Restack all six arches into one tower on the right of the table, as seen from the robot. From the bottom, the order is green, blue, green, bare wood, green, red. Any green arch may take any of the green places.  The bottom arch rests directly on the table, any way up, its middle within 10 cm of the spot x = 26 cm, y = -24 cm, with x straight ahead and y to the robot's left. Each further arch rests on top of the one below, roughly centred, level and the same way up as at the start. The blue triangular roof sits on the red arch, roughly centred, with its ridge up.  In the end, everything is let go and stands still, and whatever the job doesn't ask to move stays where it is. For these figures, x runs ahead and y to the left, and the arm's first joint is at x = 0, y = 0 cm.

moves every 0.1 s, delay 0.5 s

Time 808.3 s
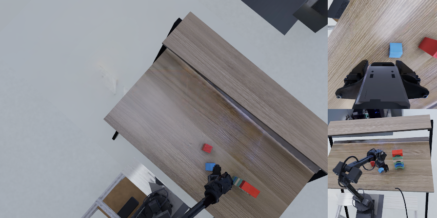C585 R552783213500600500502500400055

R495520514
R490526519
R491526515
R493525507499498501500
R496519503
R496514502499499501500
R499505501500500500460
R501499500501501499460
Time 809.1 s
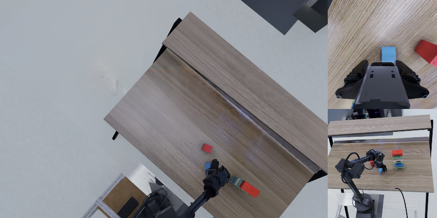C585 R550791219501600500501500400055

R501498500501501499460
R500499500500501500472
R500500500500500500472
R500500500500500500472
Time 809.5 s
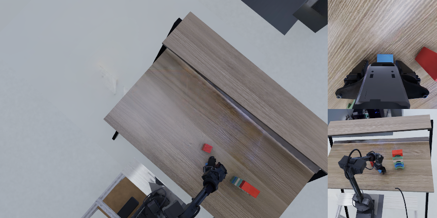C585 R550796219500600500502500400042

hold
hold
R503485503501501498490
R507469506502501496490
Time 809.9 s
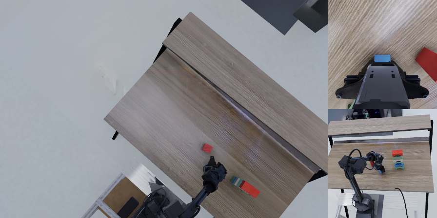C585 R550796219500600500502500400029

R507451500502506497490
R504440494500512500490
R505433491500517500490
R507431491501518500490
R513432486500520500490
R517434483500521500490
R526452481498520503490
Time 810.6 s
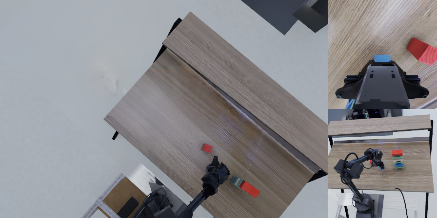C585 R552780221504600502495503400029

R534466479497519506490
R536478479497515506490
R535485479497512505490
R529495480498509503490
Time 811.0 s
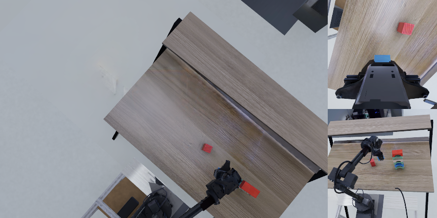C585 R556757218505600503473504404029

R524505483499506502490
R512520486498506503490
R504532490498506504490
R501526493499504502490
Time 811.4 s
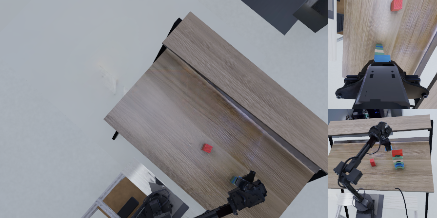C585 R571741211504600501452503413029

R502517494499503501490
R500504498500502500490
R498497501501500498490
R499497500
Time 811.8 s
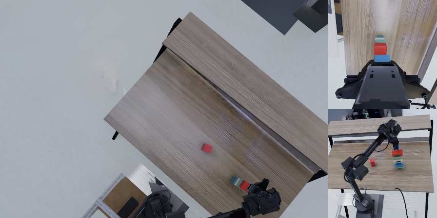C585 R577745206501600500445501416029

hold
hold
hold
R502505499499501501490
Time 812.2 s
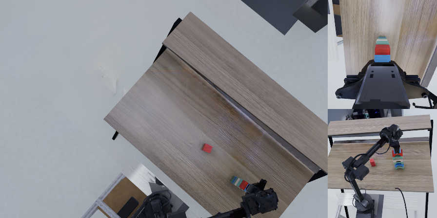C585 R577750205499600500444499417029

R502511497
R502510497499501501514
R500505498499501501514
R500503498499501501512
R501503498
R501503498
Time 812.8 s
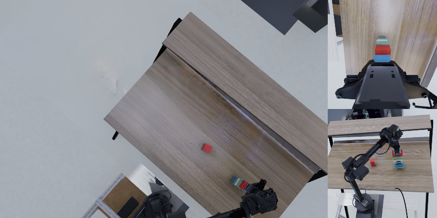C585 R577751205500600500444500417029

R501503498
R501502498
R501488497500501500515
R501473497500501499515
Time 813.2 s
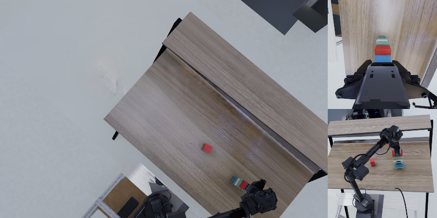C585 R577752205500600500443500418041

R487464496500501499509
R469463495499500501500
R456475494499500500500
R448490494500500500500
R451500494
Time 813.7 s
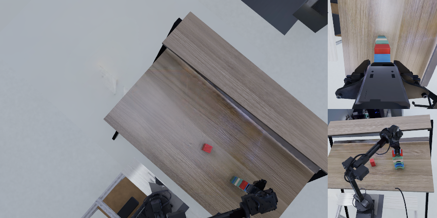C585 R578749205502600500443502418051

R460501497
R472501499500499501500
R481500500
R491501500499499502500
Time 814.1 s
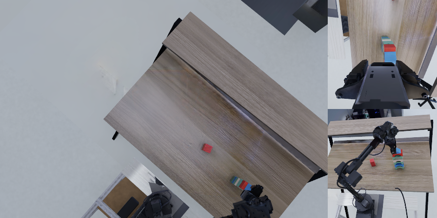C585 R568739202505600501442504419055

R497503499499500503500
R499503499499500503500
R498503499
R498502499
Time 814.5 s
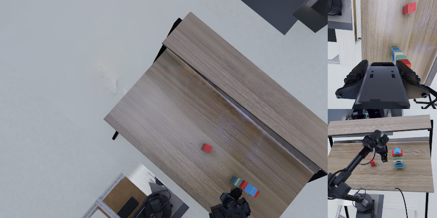C585 R553739200504600500442502418055

R498501499
R498501499
R498501500
R498501500
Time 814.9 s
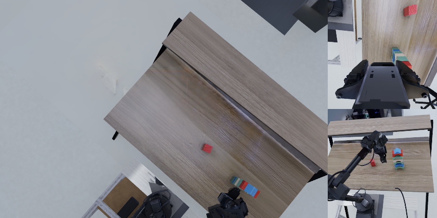C585 R553739200504600501443503418055

R498501499
R498501499
R498501499
R498501500
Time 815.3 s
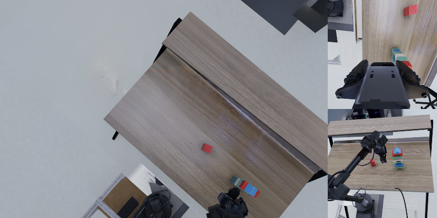C585 R553739200503600500443502418055

R498501500
hold
hold
hold
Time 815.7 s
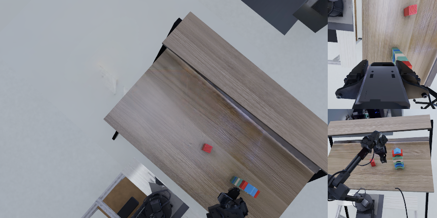C585 R553739200503600500443502418055

hold
hold
hold
hold
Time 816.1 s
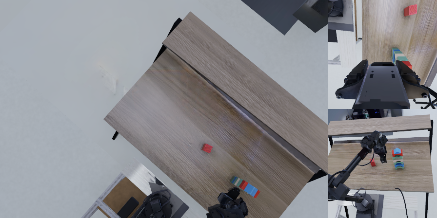C585 R553739200503600500443502418055

done
